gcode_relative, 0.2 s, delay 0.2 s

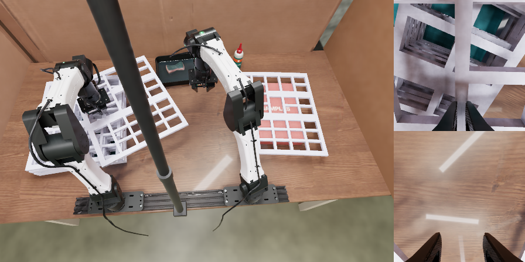R 389 -91 182, 5 -1 -100, 3 -100 1, 38. L 330 307 145, 6 3 -100, 46 -89 0, 8. Camera -162 -45 873, 47 -2 -88, -5 -100 -1

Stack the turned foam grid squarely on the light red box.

T1 G91 G1 X0.0 Y0.0 Z0.0 A0.0 B0.0 C0.0 S38.6
T2 G91 G1 X7.6 Y-28.4 Z3.5 A0.1 B0.0 C-3.8 S0.0
